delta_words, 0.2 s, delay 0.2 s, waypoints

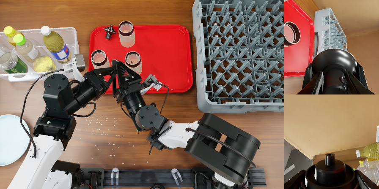R -84 661 296, -44 -16 88, -34 94 0, 55. L -98 656 285, 68 25 69, 35 -94 -1, 28. Camera 889, -2 95 31, 100 2 0

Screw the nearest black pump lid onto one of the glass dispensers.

R right 0 tipaway 0 open 22 L right 0 tipaway 0 close 28
